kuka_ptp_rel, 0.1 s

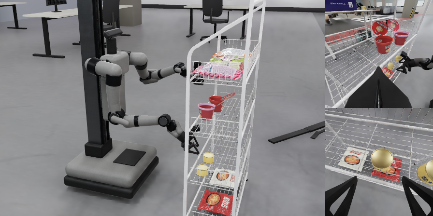R joints 7 3 -7 -106 -9 48 -14, 604 -123 -459, 72 21 -66, 26 -96 -1, 89. L joints 7 50 21 -136 49 34 -34, 549 180 -163, 67 -71 -21, -73 -68 -1, 0. Torso joints 257. Base. Camera 1009 -1840 427, -32 88 -34, 94 34 0

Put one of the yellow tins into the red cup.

R: PTP_REL {A1 -0.57, A2 -0.46, A3 0.09, A4 1.18, A5 -0.13, A6 -0.38, A7 0.06}
R: GRIP(90.0)
L: PTP_REL {A1 0.00, A2 0.02, A3 0.00, A4 -0.04, A5 0.04, A6 0.05, A7 0.06}
